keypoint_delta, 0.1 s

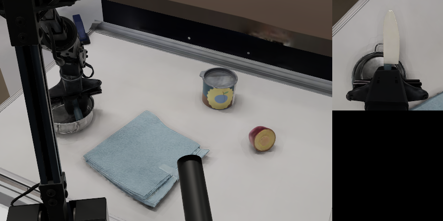R -167 517 604, -9 97 23, 93 1 36, 14. Camera 537, 0 66 75, 100 0 0

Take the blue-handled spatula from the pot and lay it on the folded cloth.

R500500500514499505489499495
